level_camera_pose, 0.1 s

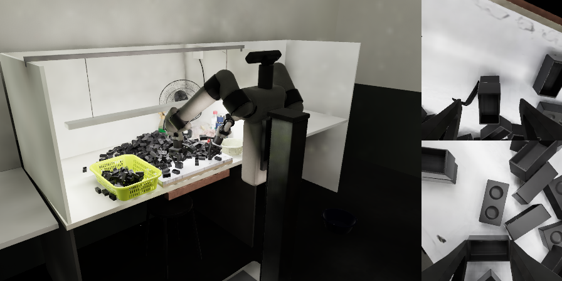R -5 729 1730, -43 90 -5, -12 0 99, 41. L -175 714 1611, 2 100 -1, -47 0 -88, 57. Camera 753, 0 34 94, 100 0 0
R499682682457590495488500599041 L456679653502600499453500412057

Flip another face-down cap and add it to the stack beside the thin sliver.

R497672681457590496490500600036 L453670651497600501449499414059
